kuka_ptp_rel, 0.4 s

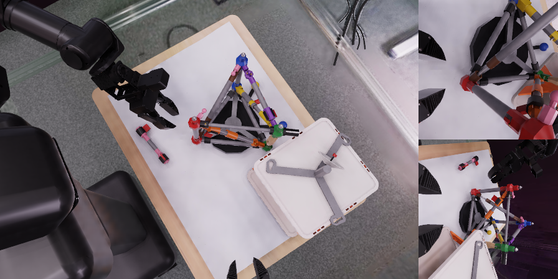R joints -66 -116 96 -124 -58 -17 46, 297 -304 272, 37 81 -45, 91 -41 1, 40. L joints -33 75 -55 -134 87 40 18, 342 133 113, 36 -52 -77, -64 -74 20, 38. Camera 270 -193 1102, 13 21 -97, 85 -53 0

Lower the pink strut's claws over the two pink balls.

R: GRIP(40.4)
L: PTP_REL {A1 -3.57, A2 -1.09, A3 -2.67, A4 -2.97, A5 -12.93, A6 10.99, A7 -10.42}
L: GRIP(39.0)
